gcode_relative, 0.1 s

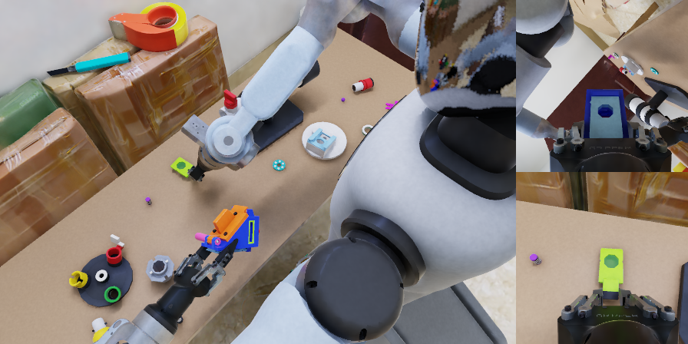R 487 76 484, 44 7 -90, 18 -98 1, 24. L 236 187 660, 14 -99 -2, 73 12 -67, 60. Camera -15 357 1415, 36 -37 -86, -72 -70 0

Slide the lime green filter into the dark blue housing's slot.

T1 G91 G1 X-3.4 Y-1.4 Z3.2 A0.6 B0.3 C0.9 S0.0
T2 G91 G1 X0.0 Y0.0 Z0.0 A0.0 B0.0 C0.0 S18.6
